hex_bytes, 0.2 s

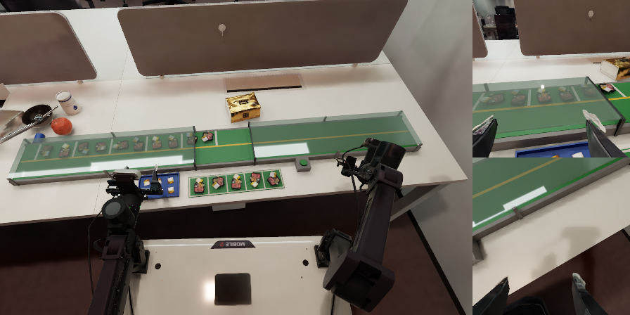R 410 715 408, 24 79 56, 92 0 -39, 57. L -303 722 408, 2 8 100, 100 2 -3, 88. Camera 866, 1 84 54, 100 -1 0

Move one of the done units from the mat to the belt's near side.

80F8497DC7E480281D57C800800800800800800000
